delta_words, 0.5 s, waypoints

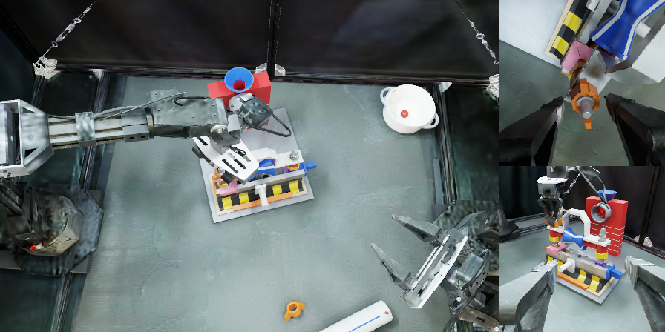R 241 723 148, -77 -4 64, 64 -4 77, 59. L -59 790 291, 1 100 0, 72 -1 -69, 36. Camera 943, 0 93 36, 100 0 0

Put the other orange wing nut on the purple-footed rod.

R left 1 tipright 1 open 1 L right 29 up 49 near 33 cw 13 tipright 1 open 2
